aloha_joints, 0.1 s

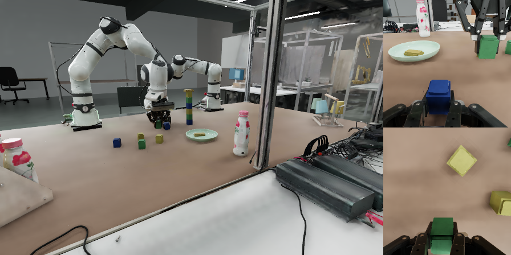R joints -93 -38 126 -118 47 121 8, 414 -197 66, -21 3 -98, -7 -100 -1, 32. L joints 56 -78 -127 -95 32 143 -126, 320 -101 19, 95 -1 -32, -2 -100 -1, 32. Camera 1441 -610 386, -81 51 -29, 53 85 0
[0.972, -1.353, -2.222, -1.663, 0.551, 2.497, -2.204, 0.36, -1.630, -0.659, 2.192, -2.066, 0.828, 2.118, 0.134, 0.36]

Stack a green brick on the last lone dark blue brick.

[1.006, -1.343, -2.241, -1.629, 0.535, 2.483, -2.180, 0.00, -1.591, -0.585, 2.182, -2.070, 0.798, 2.053, 0.156, 0.00]
